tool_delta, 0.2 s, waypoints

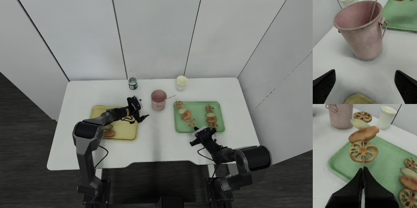R 236 950 394, -32 48 81, 86 -22 47, 1. L -64 966 534, 65 58 49, 44 24 -86, 98. Camera 1034, 1 86 50, 100 -2 0

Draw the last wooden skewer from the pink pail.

R484507501487490521499 L506494525485517488502
